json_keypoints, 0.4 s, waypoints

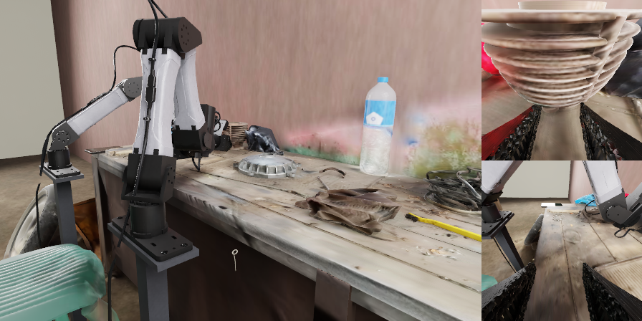R 255 19 91, 9 97 -24, 100 -9 2, 58. L 635 242 27, 90 32 -29, 33 -94 -2, 49. Camera -254 -850 292, 65 72 -23, 75 -67 1
{"right": {"points": [244.3, -96.6, 119.7, 216.4, 22.8, 90.2, 294.2, 15.8, 91.6]}, "left": {"points": [527.0, 203.1, 62.2, 646.5, 209.2, 26.5, 623.4, 274.5, 27.7]}}

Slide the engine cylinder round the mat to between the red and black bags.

{"right": {"points": [244.3, -96.6, 119.9, 217.0, 22.8, 90.4, 293.6, 15.9, 91.8]}, "left": {"points": [546.3, 222.6, 82.9, 668.8, 224.2, 58.9, 648.0, 290.2, 56.9]}}
